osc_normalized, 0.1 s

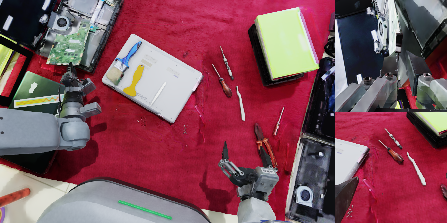R 299 -214 234, 81 11 -58, 14 -99 0, 101. L 411 433 75, 79 50 -34, -29 -18 -94, 11. Camera 271 2 758, 11 3 -99, 28 -96 0

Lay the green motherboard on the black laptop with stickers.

[0.000, 0.000, 0.000, 0.000, 0.000, 0.000, -1.00, -0.030, -0.017, 0.059, 0.005, -0.003, 0.000, 1.00]
